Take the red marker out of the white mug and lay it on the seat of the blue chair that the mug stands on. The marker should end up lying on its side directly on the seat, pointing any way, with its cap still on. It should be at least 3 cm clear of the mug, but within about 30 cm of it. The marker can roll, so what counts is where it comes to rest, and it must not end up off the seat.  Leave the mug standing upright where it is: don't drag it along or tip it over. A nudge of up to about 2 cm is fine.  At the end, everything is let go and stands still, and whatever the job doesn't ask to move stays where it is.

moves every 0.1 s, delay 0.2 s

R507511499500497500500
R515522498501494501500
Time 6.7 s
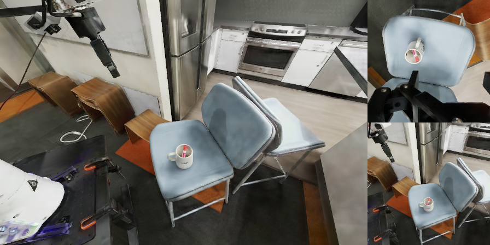C545 R442552360520598498455511588088e350465273

R523533496501490501491
R530540495501488501491
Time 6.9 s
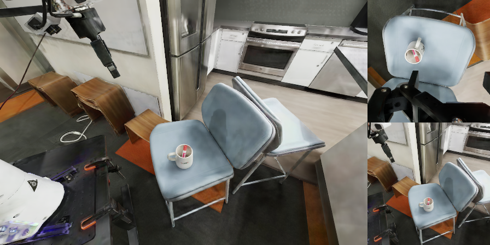C545 R443553360521598498454511588088e350465273

R532543494501488501493
R533543495500488501494
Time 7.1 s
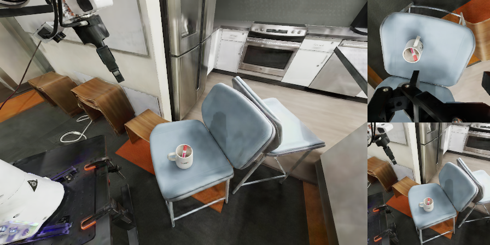C545 R445557360521598500451510586083e352465273

R534543495500487501494
R534542495500487501500
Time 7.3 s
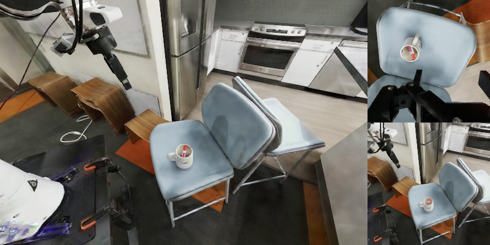C545 R449563359520598502446509584078e356464275

R535543495500487501495
R535544495500487501495
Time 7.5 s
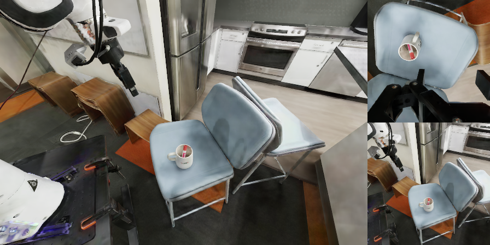C545 R453569358519598504441508580073e360462277

R535544495500486501500
R536544496501486501494
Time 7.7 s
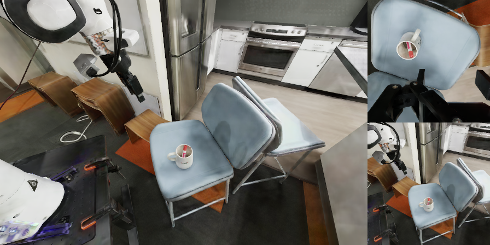C545 R457575357519598506437507577070e365461280

R536545495501486501494
R536544496501487501495
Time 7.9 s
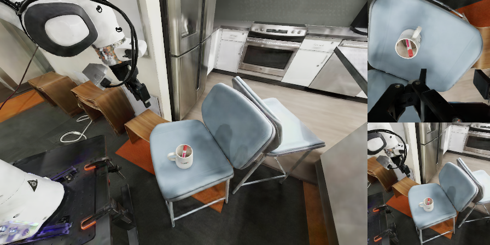C545 R461581357518598508432507573067e371461283

R536544497501487501494
R537544499501487502494
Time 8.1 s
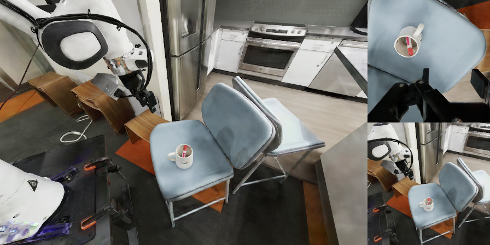C545 R465587355517598509427506568062e377461286

R537543500501487502500
R539544500502488502495
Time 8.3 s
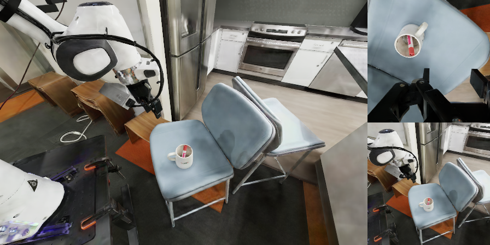C545 R469593354516598510423506564058e384461289

R539545500502488501495
R539545499502488501500
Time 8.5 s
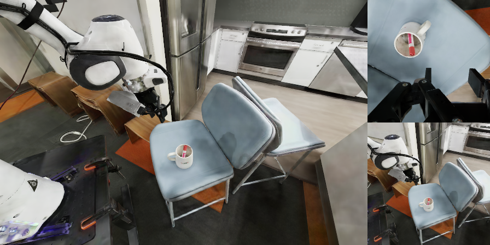C545 R472599353514598512420505559055e390463292

R539546499502487501494
R539546500502487501494
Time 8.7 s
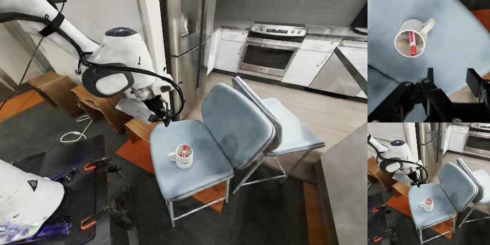C545 R477605353513598513416504555050e397465296

R539546501502487501495
R538545503502488501494
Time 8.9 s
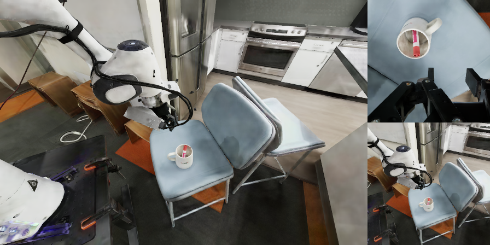C545 R481611351512598514413503550046e404467299

R535541504503489501494
R532536505503490500494
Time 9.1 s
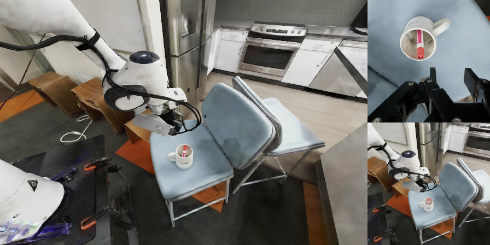C545 R485617350510598515410502544044e410471301

R528530505503492500500
R523523505503494500500
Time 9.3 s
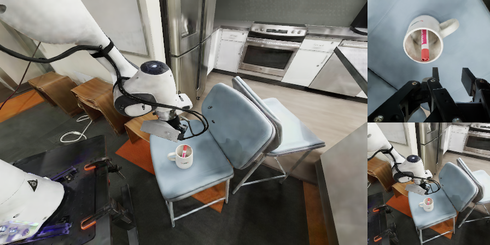C545 R489622349508598516408501539038e417474301

R519518505503495500500
R517515505503495500500
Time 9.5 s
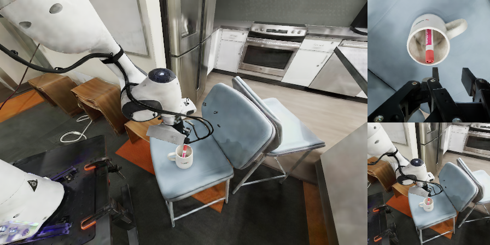C545 R492626349507598517407501536038e422478302

R516512505502496499500
R515511504502496499500
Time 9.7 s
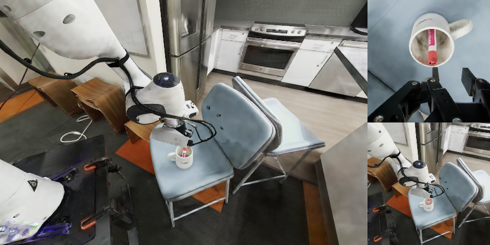C545 R493629349507598517406500534038e424480302

R514511504502497499500
R514511503502497499500
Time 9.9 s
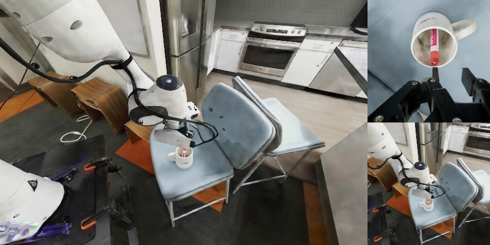C545 R495630349506598518405500532038e426481302

R514511503502497499500
R512509503502497499500
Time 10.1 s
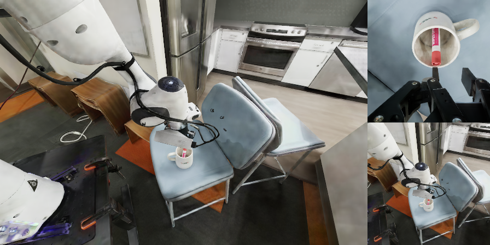C545 R495632349506598518405500531038e427482302

R510506503502497499500
R509504503
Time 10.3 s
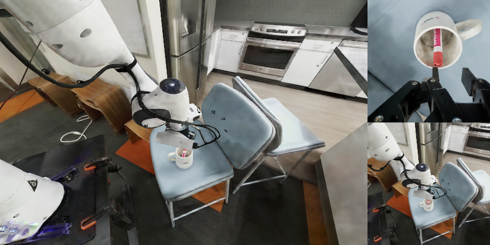C545 R496633349506598518405500531038e428483302

R508502503
R508502503
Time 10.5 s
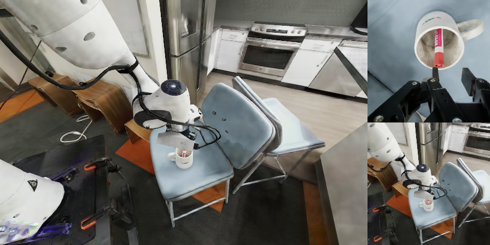C545 R497633349506598518405500530038e429483302

R508502503
R507502502
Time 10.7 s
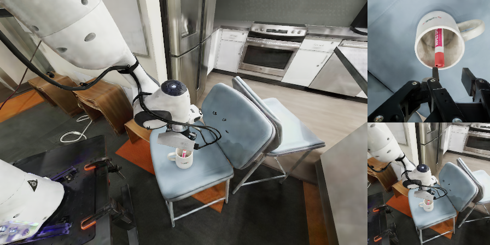C545 R497634349506598519404500529038e429484301

R505502501
R502502501
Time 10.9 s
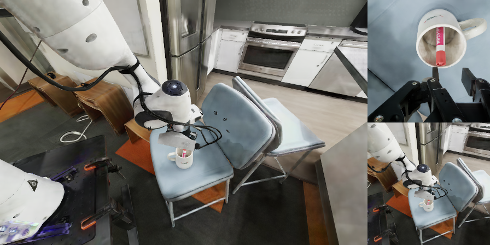C545 R498634350506598519404500529038e430484301

hold
hold
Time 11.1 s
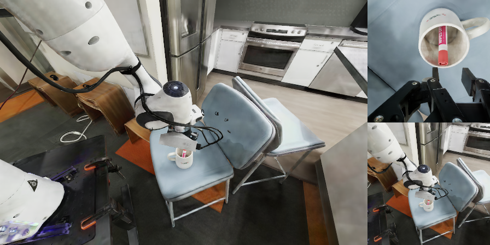C545 R499634350506598520404500528038e431485301

hold
hold
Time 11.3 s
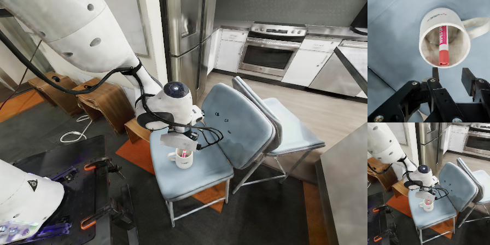C545 R499634350506598520404500528038e431485301

hold
hold
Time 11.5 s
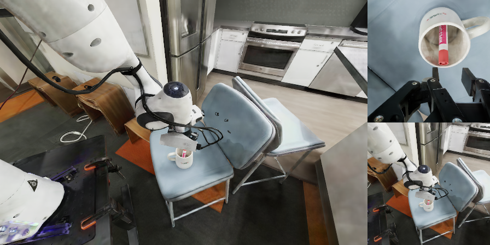C545 R499634350506598520404500528038e431485301

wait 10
R499509495500502500500
R498520490500504500500
R497530486500504500500
R497539484500504501500
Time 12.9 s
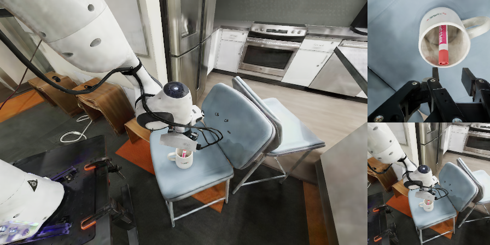C545 R499635350506598520404500529038e431485301

R498540488500503501500
R500538494
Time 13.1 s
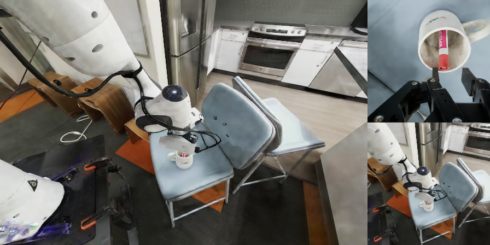C545 R498638348507598520405501531038e433487301

R503533501
R505528505
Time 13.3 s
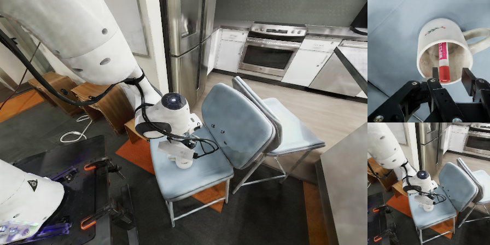C545 R497643346507598519406500533038e435489301

R507524506
R507518506
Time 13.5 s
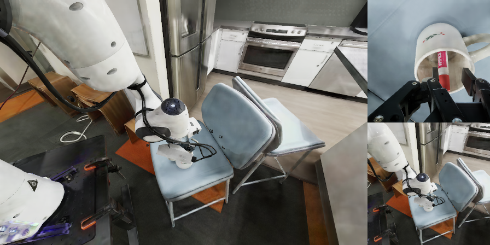C545 R496647345507598519406500534038e437492301

R506516506
R505515506
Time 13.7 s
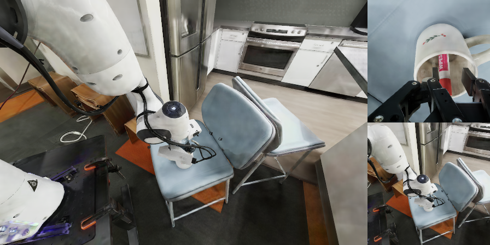C545 R497649345507598519406500534038e439494301

R505515506
R504516506
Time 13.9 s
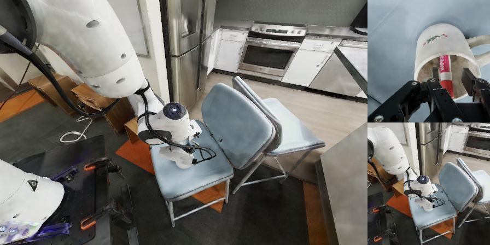C545 R497651346507598519406499534038e440495302

R504517506
R504515506
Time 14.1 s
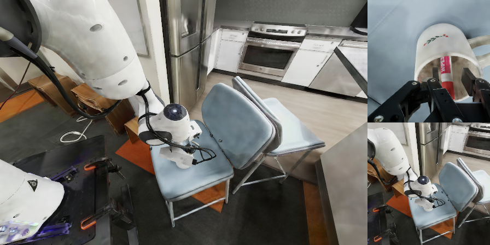C545 R497652346506598520406499534038e440496302

R504512506
R504509505
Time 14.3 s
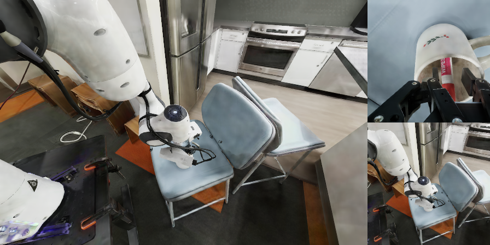C545 R497653346506598520406499534038e441497302

R504508505
R503507504
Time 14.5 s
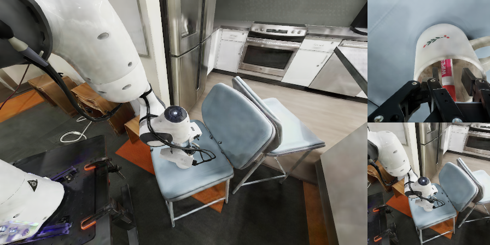C545 R498654346506598520406499534038e441498302

R502506504
R501505502
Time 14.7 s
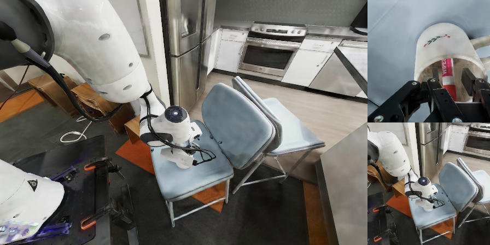C545 R498654347507598520406499534038e442498302

R501503501
hold
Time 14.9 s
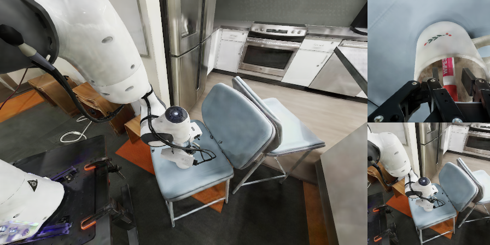C545 R498655347507598520406500533038e442499303

hold
hold
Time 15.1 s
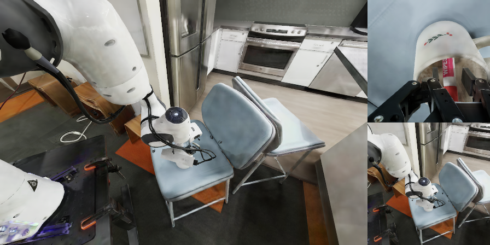C545 R498656348507598520406500533038e443500303

R500499498
R499499498
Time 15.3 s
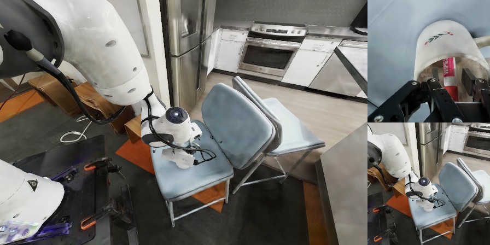C545 R498656348507598520405500533038e443500303

R499499498
R499499498
R499499498
R499499498
R499499499
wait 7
R499499499500501500463
R499499499500501500463
R500498499500501500466
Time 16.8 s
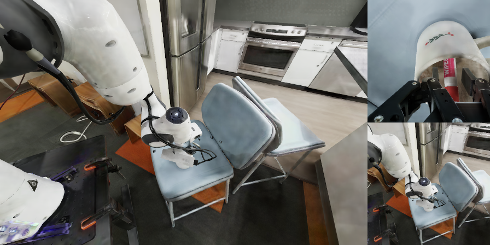C545 R498656348507598520405500533036e443500303

R500498500500500500476
R500498500500500500483
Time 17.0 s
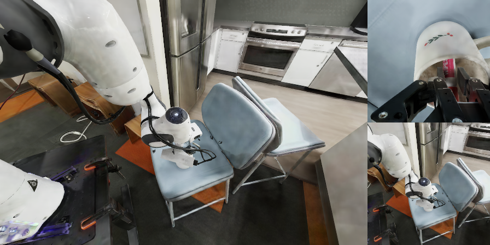C545 R498656348507598520406500533021e443500303

R500498500500500500484
R500499500500500500484
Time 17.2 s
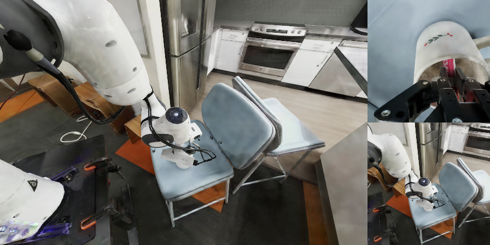C545 R498656348507598520406500533017e443500303

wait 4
R501484503498500500490
R502469506496500501490
R503448511494499502490
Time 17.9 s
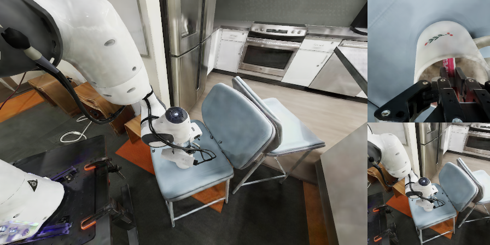C545 R498656348507598520406500533017e442500303

R502432515492498503490
R499425521489498503490
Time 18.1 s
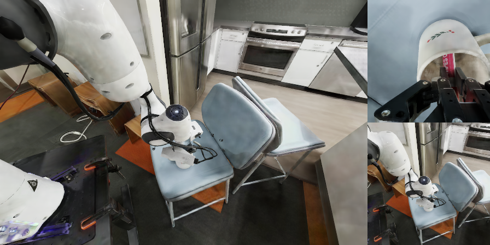C545 R500652348507598518406501533017e440497304

R495424523487498504490
R485450529483497505490
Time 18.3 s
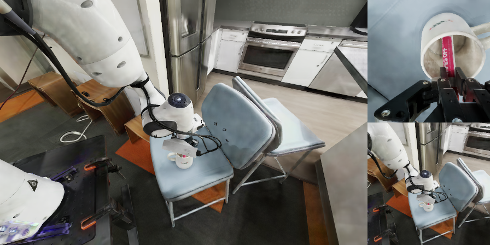C545 R501643350506599515405501532017e435491306

R478477533481497506490
R480499528483498505490
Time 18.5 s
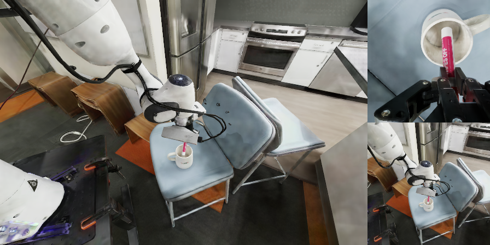C545 R500632353504600508405502531017e427485309

R480516529483498505490
R482525530481497505490
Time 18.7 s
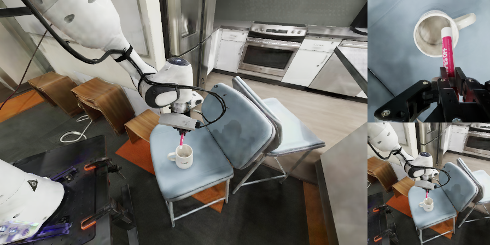C545 R496626358502600499404502529017e422482313

R487526528482497505490
R487529533482497505490
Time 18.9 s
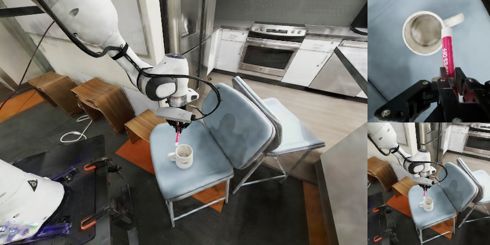C545 R491627361499600492404502528017e420483317

R486531535481497505490
R489529532482497504490
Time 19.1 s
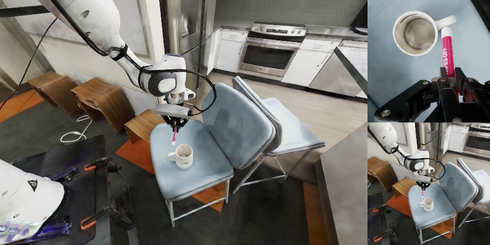C545 R487629365497598483404501526017e420486322

R489534533482497504490
R489539532481497504490
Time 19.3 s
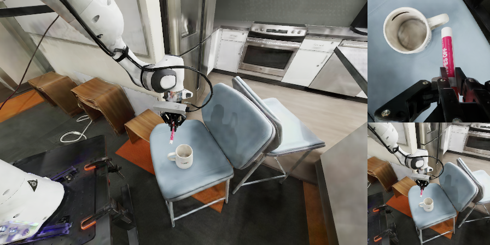C545 R484632368495597474403501525017e420490327

R490539530482497504490
R492546527484497504490
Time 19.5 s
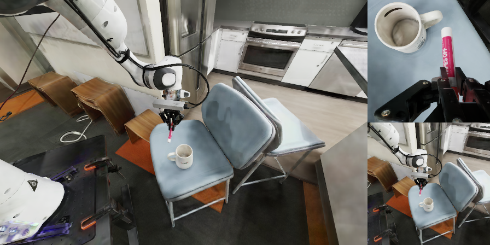C545 R481635372493594466403501524017e420495332

R494551525485497504490
R497549521487497504490
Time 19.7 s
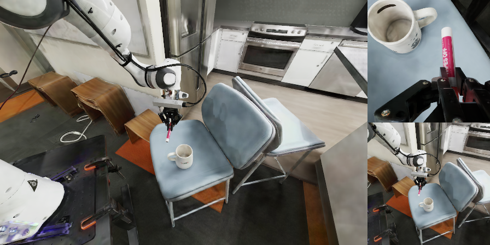C545 R478640375492591458403501522017e420501337

R500551517489498503490
R502549514492498503490
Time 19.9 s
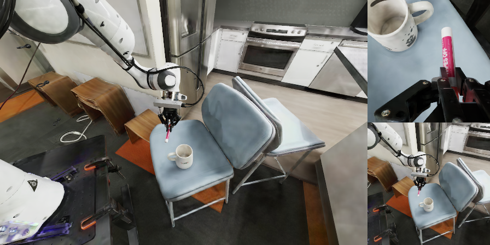C545 R477645377491587452402501521017e421509341

R502546512493499502490
R502539510495499502490
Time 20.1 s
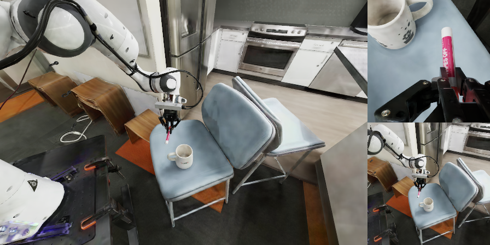C545 R477651378490585448402501520017e422516344

R501533510496499502490
R500528510496499502490
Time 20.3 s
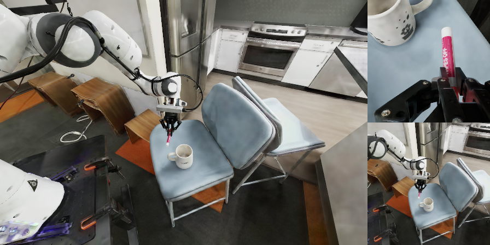C545 R477657378490583445402501520017e423523346

R499524510497499502490
R498521509497499502490
